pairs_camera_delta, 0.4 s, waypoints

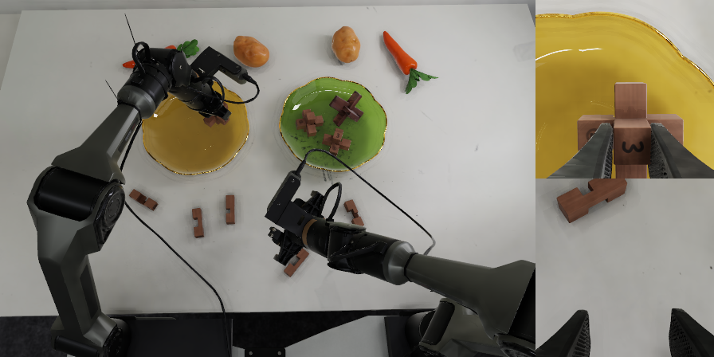R 29 83 788, -40 -7 91, 51 -85 15, 42. L -117 -155 858, 24 12 96, 78 57 -26, 17. Camera 850, 0 -37 -93

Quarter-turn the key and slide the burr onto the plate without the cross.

R: position x=+0 y=+36 z=+0 rotation rx=+4.5 ry=+15.5 rz=-35.0 grip=+1 | L: position x=-5 y=+2 z=+28 rotation rx=+0.9 ry=-1.6 rz=-1.6 grip=-16
